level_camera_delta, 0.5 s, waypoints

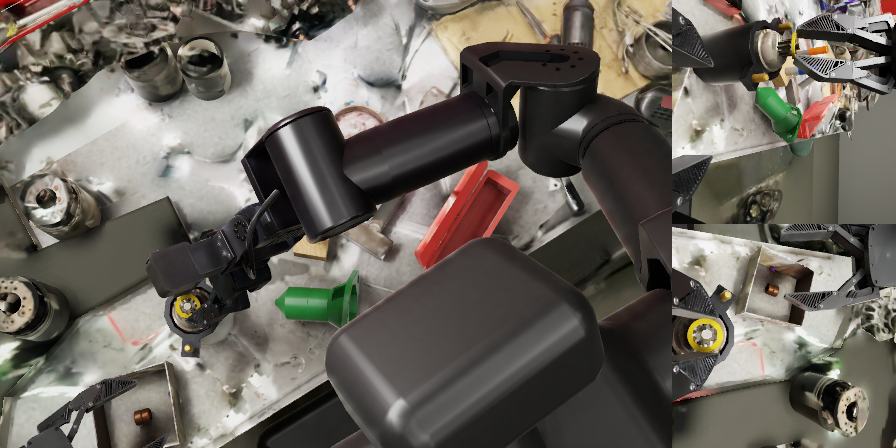R -192 1034 124, -51 82 -26, -46 0 89, 32. L -247 1081 -13, 77 42 49, 54 0 -84, 78. Camera 1203, 0 98 22, 100 0 0

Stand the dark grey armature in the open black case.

R501509499500500500469 L500500500500498500499
